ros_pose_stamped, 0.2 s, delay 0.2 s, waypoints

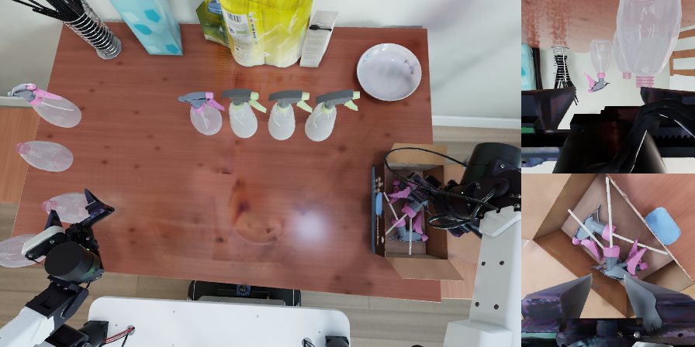R 357 -483 127, -2 -14 -99, 71 70 -11, 43. L 323 336 137, 78 58 -25, -59 80 1, 87. Camera 310 -146 713, 18 7 -98, 6 -100 -6
right_pose: {position: {x: 0.3575, y: -0.4831, z: 0.1271}, orientation: {x: 0.384, y: 0.921, z: -0.068, w: 0.018}}
right_gripper: {position: 0.0430}
left_pose: {position: {x: 0.3232, y: 0.3361, z: 0.1370}, orientation: {x: -0.244, y: 0.753, z: 0.195, w: 0.579}}
left_gripper: {position: 0.0870}

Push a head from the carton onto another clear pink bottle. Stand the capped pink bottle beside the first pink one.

right_pose: {position: {x: 0.3570, y: -0.4834, z: 0.1270}, orientation: {x: 0.385, y: 0.920, z: -0.067, w: 0.016}}
right_gripper: {position: 0.0431}
left_pose: {position: {x: 0.3028, y: 0.3624, z: 0.1399}, orientation: {x: -0.259, y: 0.751, z: 0.208, w: 0.571}}
left_gripper: {position: 0.0878}
